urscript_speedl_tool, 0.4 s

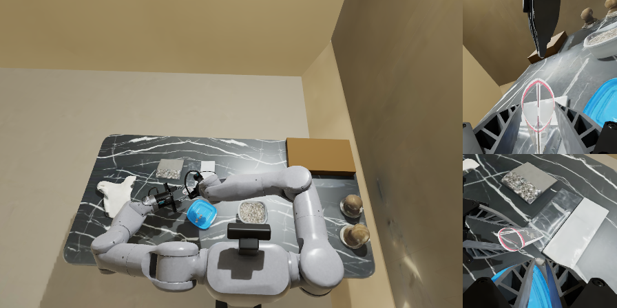R -149 1163 562, -31 84 43, 81 -1 59, 11. L -211 1213 572, 85 17 49, 35 51 -79, 33. Camera 1305, 0 84 54, 100 0 0

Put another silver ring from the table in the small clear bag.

speedl(in_tool([0.031, -0.076, 0.082, -0.04, 0.07, 0.07]), a=5) # right
rq_move(253) # right
speedl(in_tool([0.000, 0.000, 0.000, 0.00, 0.00, 0.00]), a=5) # left
rq_move(193) # left
